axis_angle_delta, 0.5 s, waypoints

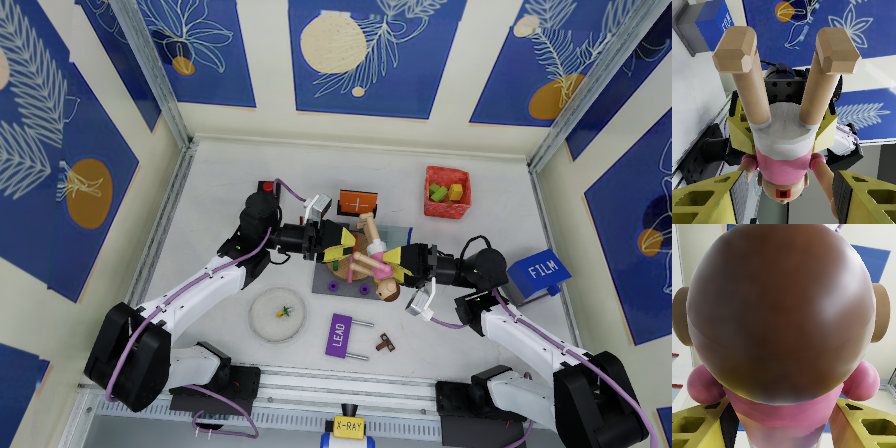R 207 -47 282, 3 99 10, -14 -9 99, 45. L 230 21 292, -5 -100 -5, -13 -4 99, 44. Camera -119 40 946, 52 2 -85, 7 -100 2

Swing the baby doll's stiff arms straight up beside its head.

right position: 0.0 0.0 0.0; rotation: 0.27 -0.69 0.67 0.1; gripper: 3.0
left position: 0.0 -2.1 -0.4; rotation: -0.41 0.27 0.87 1.0; gripper: 4.5
